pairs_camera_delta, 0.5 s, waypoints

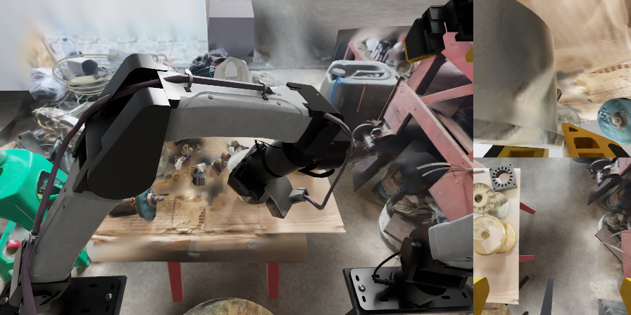R 344 -171 466, -4 22 97, 100 -2 4, 94. L 4 48 572, -46 32 83, -54 64 -55, 7. Camera 551, 1 -67 -75

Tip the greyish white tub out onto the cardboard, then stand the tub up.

R: position x=+0 y=+0 z=+0 | L: position x=+16 y=+3 z=-21 rotation rx=-7.2 ry=+4.2 rz=-34.6 grip=-7
